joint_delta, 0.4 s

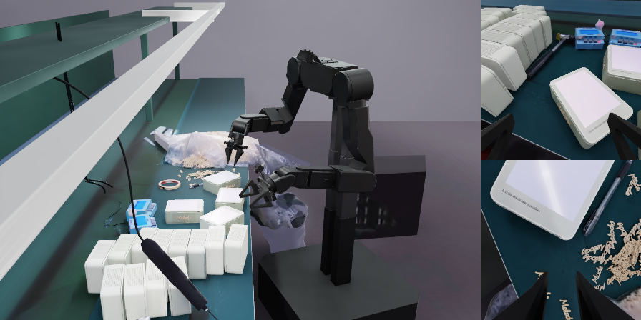R joints 2 37 11 -108 -30 34 73, 325 -256 77, 32 17 -93, 78 -60 15, 30. L joints -5 -6 1 104 4 1 -33, 435 241 120, 92 3 -40, 2 -100 -3, 99. Camera 984 1690 840, -32 -88 -34, -94 34 0

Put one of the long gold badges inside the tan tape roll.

R440567615535432547574501 L500501499497499500504500
